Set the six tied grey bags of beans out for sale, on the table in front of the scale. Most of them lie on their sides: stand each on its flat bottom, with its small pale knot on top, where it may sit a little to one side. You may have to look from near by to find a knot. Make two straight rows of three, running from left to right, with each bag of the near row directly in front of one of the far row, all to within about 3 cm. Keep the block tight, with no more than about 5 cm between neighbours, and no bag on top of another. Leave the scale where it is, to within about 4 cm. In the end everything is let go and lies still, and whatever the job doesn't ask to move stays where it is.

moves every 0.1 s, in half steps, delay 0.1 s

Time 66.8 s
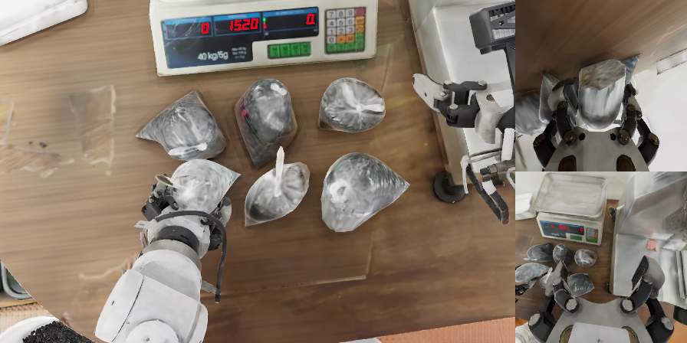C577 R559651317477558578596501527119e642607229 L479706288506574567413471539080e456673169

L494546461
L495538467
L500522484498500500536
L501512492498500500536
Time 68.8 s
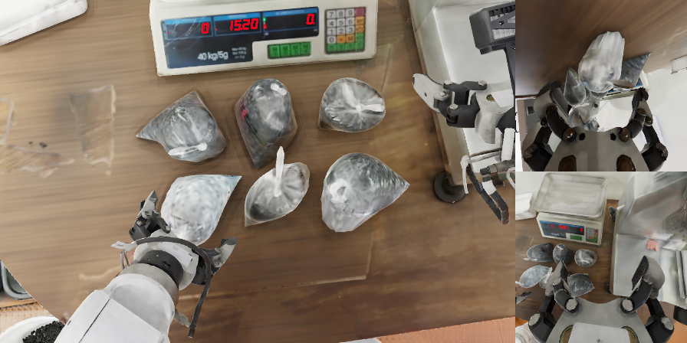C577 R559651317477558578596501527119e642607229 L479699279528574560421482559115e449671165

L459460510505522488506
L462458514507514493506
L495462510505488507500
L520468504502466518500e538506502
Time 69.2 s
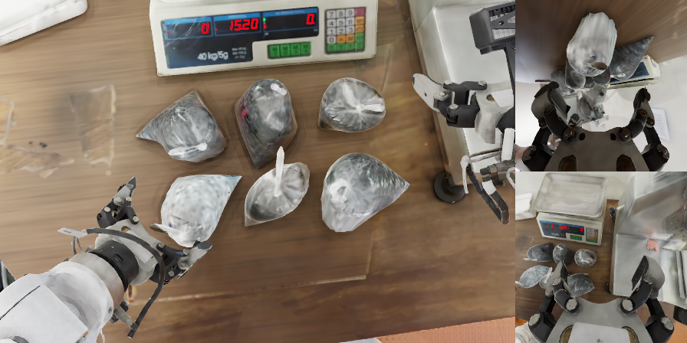C577 R559651317477558578596501527119e642607229 L472692281533572561424482563120e445672168

L559464492501466514500e556508505
L557468490498470516500
L551474491499478512500
L543478494499484508500
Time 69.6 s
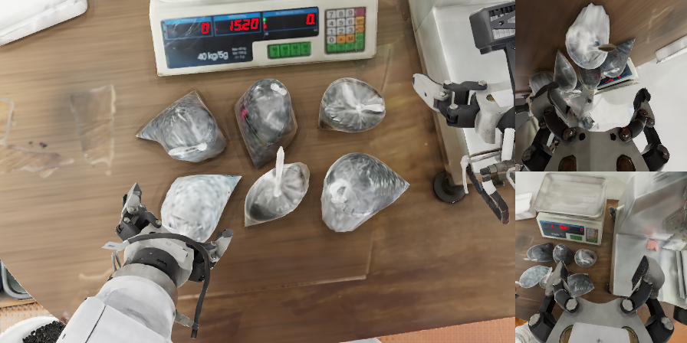C577 R559651317477558578596501527119e642607229 L479688280511575565415474545120e453673168

L522488498500492504500e540500506
L514494499e526498499
hold
hold
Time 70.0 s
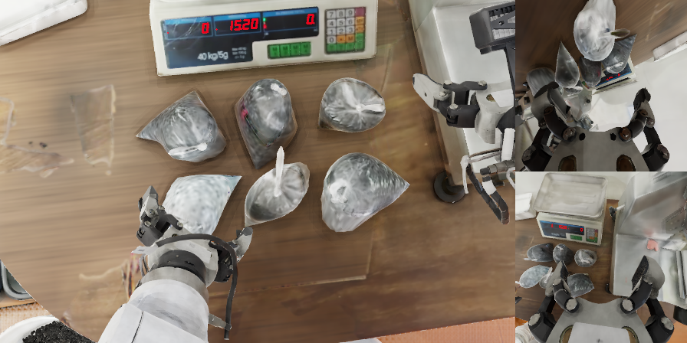C577 R559651317477558578596501527119e642607229 L483686279506576565413472541120e459673170

hold
hold
hold
hold
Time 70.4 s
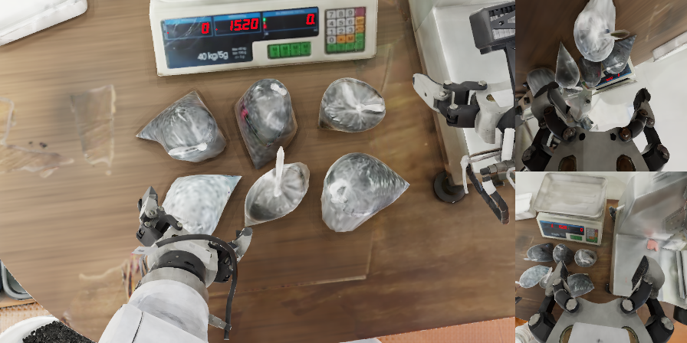C577 R559651317477558578596501527119e642607229 L483685279506576565413472541120e459673170

hold
hold
hold
hold
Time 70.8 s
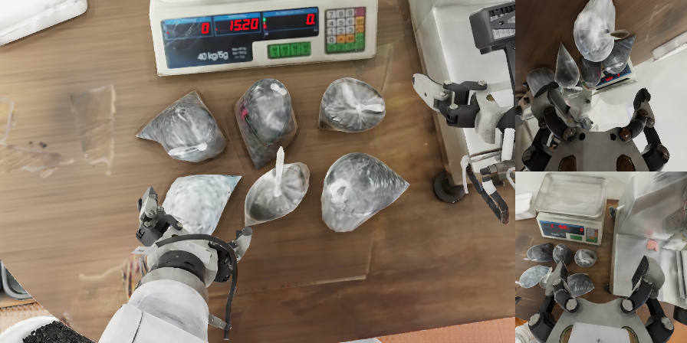C577 R559651317477558578596501527119e642607229 L483685279506576565413472541120e459673170

hold
hold
hold
hold
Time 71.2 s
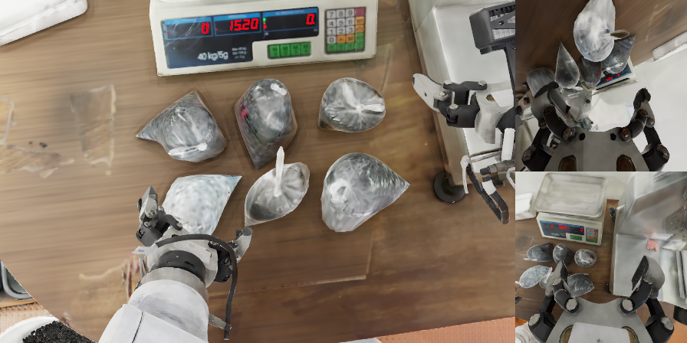C577 R559651317477558578596501527119e642607229 L483685279506575565413472541120e459673170

done
